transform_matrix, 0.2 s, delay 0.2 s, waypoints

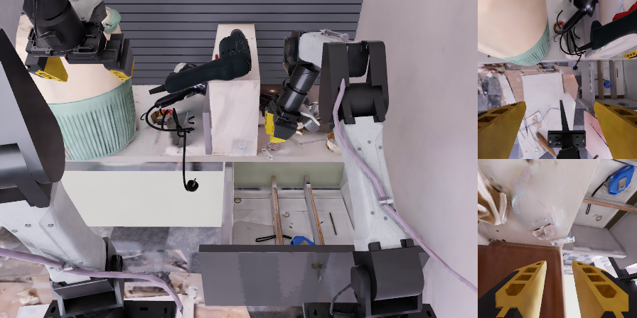R 465 -79 61, -8 39 -92, -98 -20 0, 36. L 278 253 307, 47 -1 -88, -1 -100 1, 94. Camera -253 -2 544, 79 1 -62, 1 -100 0
right matrix: 0.186 -0.979 -0.084 0.465 -0.899 -0.205 0.388 -0.079 -0.397 0.003 -0.918 0.061; gripper: 0.036
left matrix: 0.884 -0.007 0.468 0.278 0.000 -1.000 -0.014 0.253 0.468 0.013 -0.884 0.307; gripper: 0.094

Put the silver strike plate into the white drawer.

right matrix: 0.176 -0.979 -0.099 0.461 -0.892 -0.201 0.405 -0.074 -0.416 0.017 -0.909 0.057
left matrix: 0.883 -0.008 0.469 0.278 0.000 -1.000 -0.015 0.253 0.469 0.014 -0.883 0.307
